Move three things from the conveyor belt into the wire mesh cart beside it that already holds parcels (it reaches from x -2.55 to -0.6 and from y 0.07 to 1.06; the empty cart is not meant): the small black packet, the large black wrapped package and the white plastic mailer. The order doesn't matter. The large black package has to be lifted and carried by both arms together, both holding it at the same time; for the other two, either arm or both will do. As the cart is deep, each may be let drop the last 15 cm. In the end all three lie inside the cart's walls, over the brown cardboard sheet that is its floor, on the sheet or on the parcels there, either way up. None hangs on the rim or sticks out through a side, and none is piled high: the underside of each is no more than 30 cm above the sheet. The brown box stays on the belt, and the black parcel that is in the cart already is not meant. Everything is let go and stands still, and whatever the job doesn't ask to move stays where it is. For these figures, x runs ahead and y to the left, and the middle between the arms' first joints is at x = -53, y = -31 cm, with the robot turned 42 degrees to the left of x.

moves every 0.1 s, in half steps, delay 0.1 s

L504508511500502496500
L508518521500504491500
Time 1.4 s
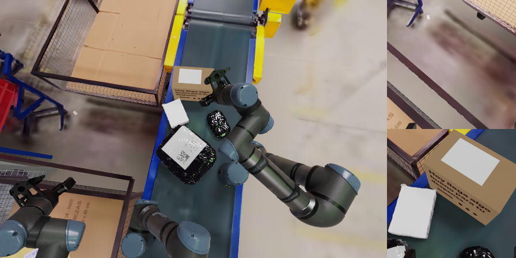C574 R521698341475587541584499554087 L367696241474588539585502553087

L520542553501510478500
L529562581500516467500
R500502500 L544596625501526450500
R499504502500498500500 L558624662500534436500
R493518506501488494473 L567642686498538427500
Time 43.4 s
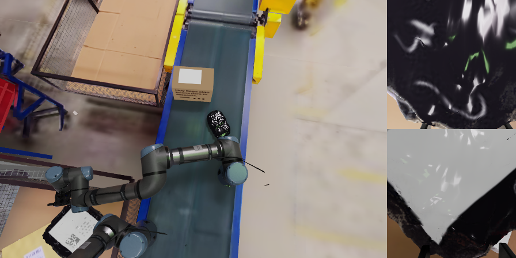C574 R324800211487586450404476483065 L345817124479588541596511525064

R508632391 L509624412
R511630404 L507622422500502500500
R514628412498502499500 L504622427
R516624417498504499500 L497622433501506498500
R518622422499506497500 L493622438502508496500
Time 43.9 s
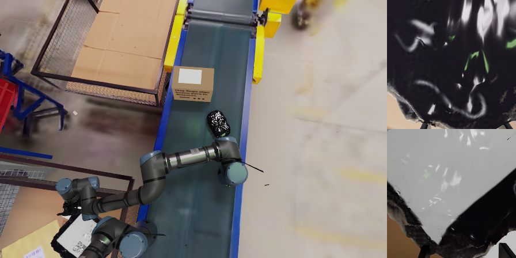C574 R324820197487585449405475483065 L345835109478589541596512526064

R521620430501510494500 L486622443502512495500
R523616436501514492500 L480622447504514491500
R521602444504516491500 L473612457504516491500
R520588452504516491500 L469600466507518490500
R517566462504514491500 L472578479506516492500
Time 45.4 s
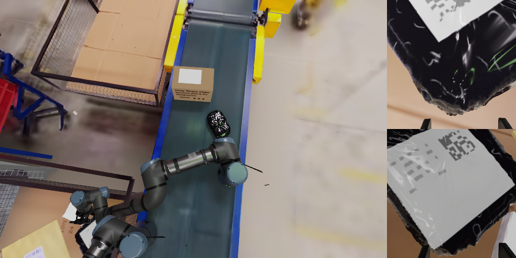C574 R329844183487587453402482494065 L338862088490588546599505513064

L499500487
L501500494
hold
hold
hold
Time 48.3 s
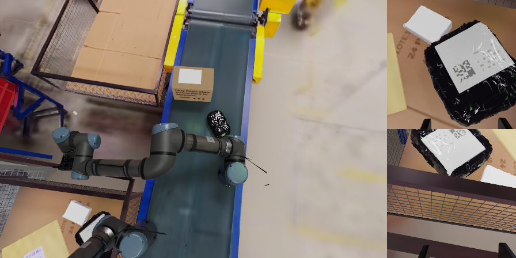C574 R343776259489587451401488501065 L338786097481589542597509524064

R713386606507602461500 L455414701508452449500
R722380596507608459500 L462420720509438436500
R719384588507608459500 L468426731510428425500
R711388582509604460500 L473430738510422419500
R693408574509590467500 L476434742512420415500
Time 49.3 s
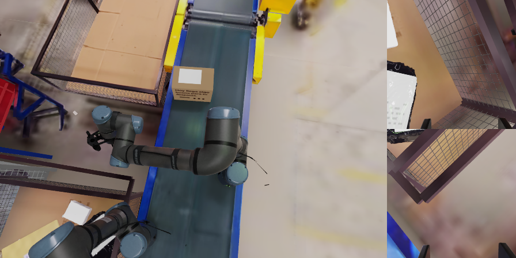C574 R401748286485595471440514578069 L328764165517584552547447571064

R728520577511514490514 L533488781529528441500
R742526581512512492500 L542496780534546449500
R749528585512510492500 L548504781539556454500
R753530586512510492500 L552506783541562457500
R756530585513510491500 L555510782543566458500
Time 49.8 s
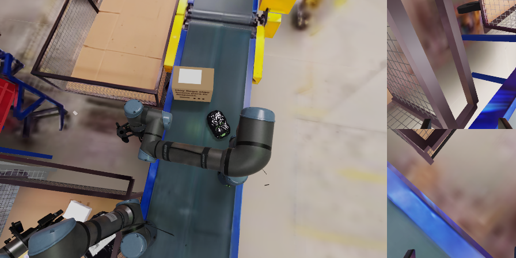C574 R435750298488597478447512584088 L332762207548565558536424555064

R757532586513510491500 L556510782542568460500
R757532586513510491500 L565514773540564461500
R758532584513510491500 L575520765537562462500
R758532584513510491500 L594528747531554466500
R758532584513510491500 L611534730525550470500
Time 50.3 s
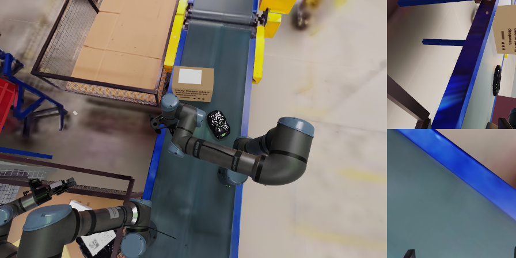C574 R474754312491599485452509587088 L341764248578540548532408525064

R758532584513508491500 L630542713517542473500
R758532584513508491500 L645548698513538477500
R753530582512508492500 L656552689507534479500
R746530578510508492500 L661554683505532480500
R744532578510510492500 L665556678505530480500
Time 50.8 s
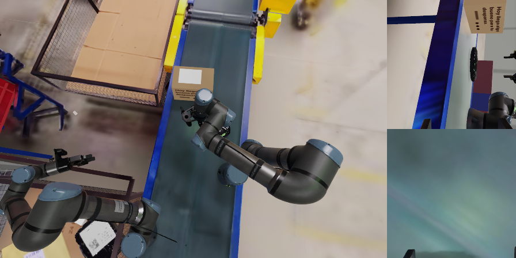C574 R513759325495600493457504590088 L360770280592524532522403509064

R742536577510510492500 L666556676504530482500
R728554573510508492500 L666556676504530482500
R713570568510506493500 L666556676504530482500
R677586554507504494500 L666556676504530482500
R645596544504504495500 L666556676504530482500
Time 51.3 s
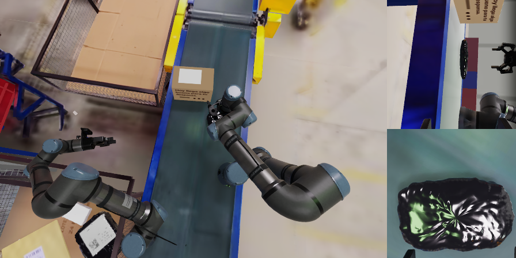C574 R547765337499600498461501592088 L384779307598514517514401504064

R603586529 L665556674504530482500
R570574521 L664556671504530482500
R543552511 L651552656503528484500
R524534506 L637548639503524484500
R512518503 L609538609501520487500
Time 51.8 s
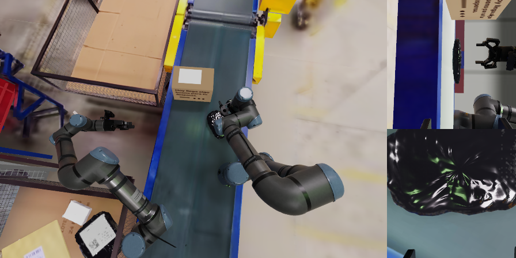C574 R563777342500600500462500593088 L407787333600505502505400501064

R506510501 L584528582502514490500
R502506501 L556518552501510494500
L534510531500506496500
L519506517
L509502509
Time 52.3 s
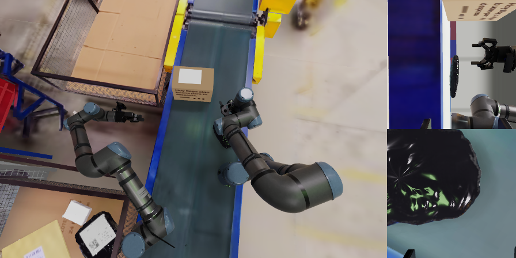C574 R564779342500600500462500593088 L419791344600500494500400500064

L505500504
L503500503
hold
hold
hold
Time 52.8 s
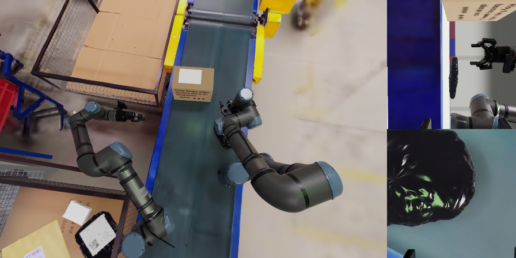C574 R564779342500600500462500593088 L420791345600499494499400500064

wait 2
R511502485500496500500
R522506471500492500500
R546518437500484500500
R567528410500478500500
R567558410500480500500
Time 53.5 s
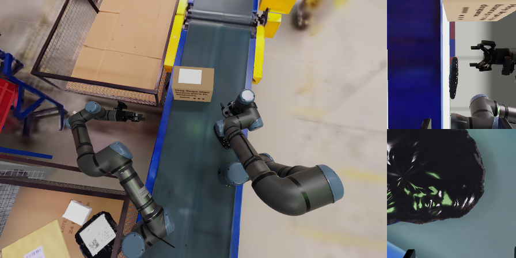C574 R566780339500600500459500591088 L420791345600499494499400500064

R561584418500482500500
R543606443500488500500
R527618464500492500500
R511602476
R498584481500500500500
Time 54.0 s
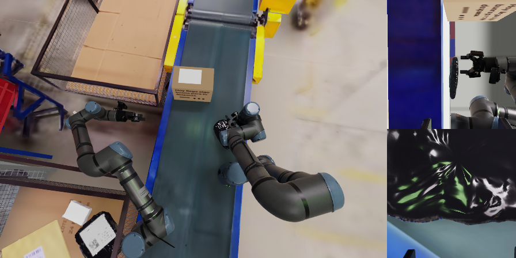C574 R574792328500600500452500588088 L420792345600499494499400501064

R479556473500510500500
R464534464500518500500
R443518448500534500500
R429508435500548500500
R407504425502568501500
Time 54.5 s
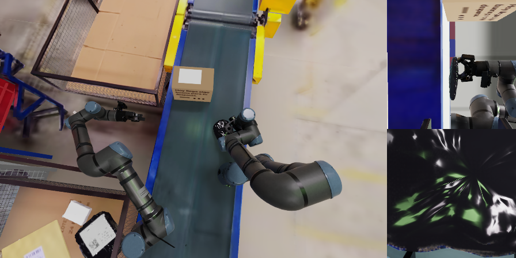C574 R570800324500600500458500591088 L420791345600499494499400500064

R391502416500582500500
R375502421500588500500
R363502429500588500500
R355502452500572500500
R350502472500554500500
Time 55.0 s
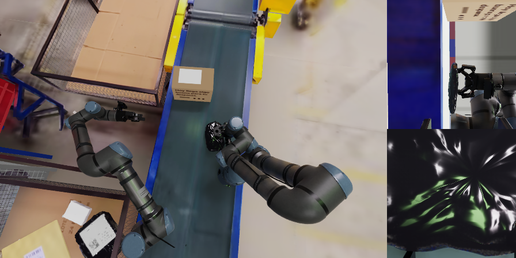C574 R553800313500600500496500600088 L420791345600499494499400500064

R348502491500536500500
R346500505500520500500
R339500515501510503500
R337500520
R336500522 L504502491
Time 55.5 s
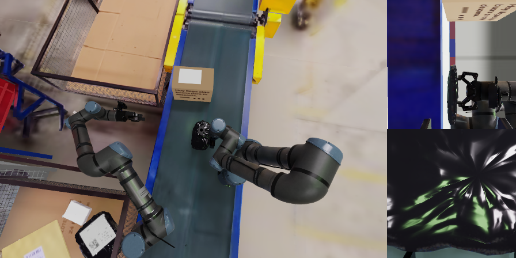C574 R531801311501600500515500599088 L420791345600499494499400500064

R337500525 L508504482
R340500524 L524510452
R340500524 L537516423
R342500525 L554520401
R342500525 L565522387502502501500
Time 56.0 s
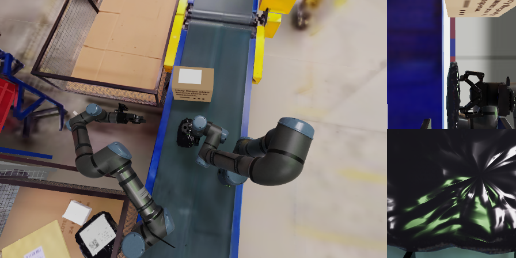C574 R507801315500600500516500599088 L422792340600499494499400500064

R343500526 L576518400
R344500524 L585514420
R347502523 L584508446
R351502523 L584504466
R367502521 L566502481
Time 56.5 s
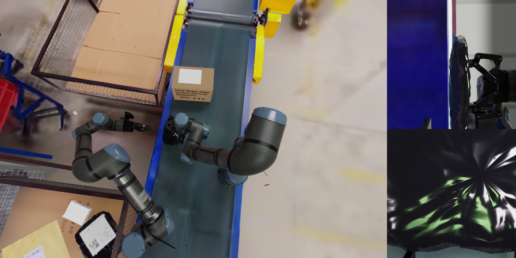C574 R484801319500600500516500599088 L433795327600500493500400500064

R382502519 L549502489
R417496513 L531502494
R447490506 L519500498
R484456502 L509500500500500500460
R512422499 L506500501500500500460
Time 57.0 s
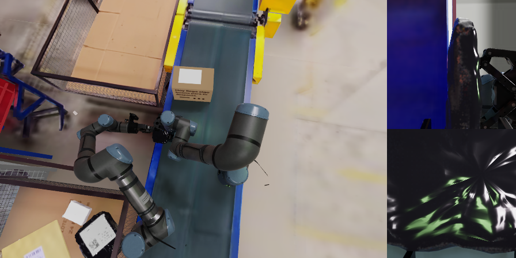C574 R469800321500600500516500599088 L440795325600500493500400500064

R531370494 L504500500500500500460
R542330495
R554302492 L500496500500500500460
R561288491 L500492500500500500461
R559314492 L491466500500500500468
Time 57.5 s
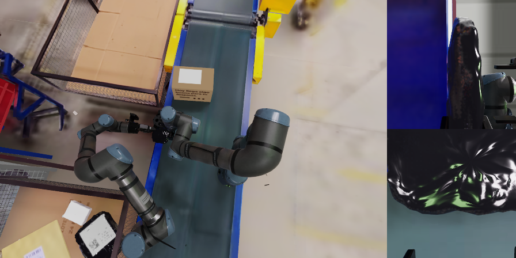C574 R473781320500600500516500599088 L441795325600500493500400500031

R552344491 L484442502500500500469
R538394493 L464412492498500499469
R524434496 L443392485
R513464499 L435398479
R506482501 L434410477
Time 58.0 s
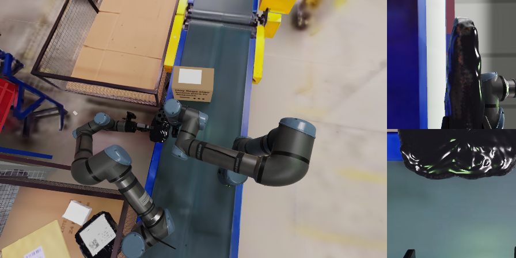C574 R480760319500600500516500599088 L437786325600499493499400500030

R502492501 L450438480
L466462487
R497504501 L480478491
R497506501 L489490495
R497508501 L493494497
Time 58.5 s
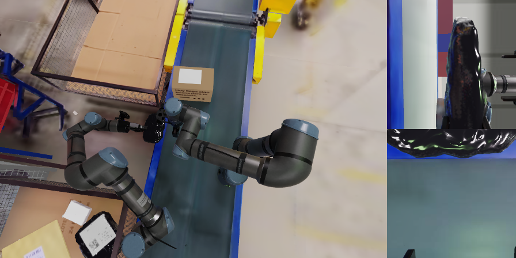C574 R480757319500600500516500599088 L431777322600499493499400500030

R497506501 L496496498
R498506499
R501504498
hold
hold
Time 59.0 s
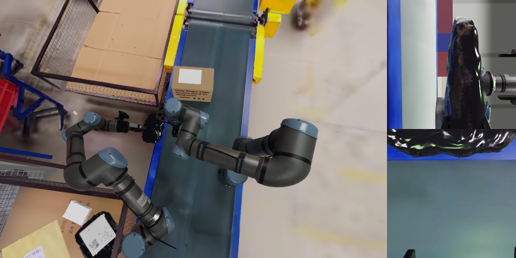C574 R480758319499600500516500599088 L430776322600499493499400500030

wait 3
L488500492501496503490
L477498483501494503490
L446494456500486504490
L419490432500480504490
L379486399499470506490
L347482372499462508490
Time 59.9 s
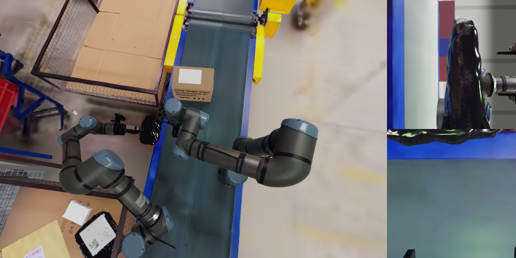C574 R480758319500600500516500599088 L424775318600501498501400500030

L322478351498456510490
L307476335497452512490
L299476328497450512490
L296474324497448512490
L295476322497448512490
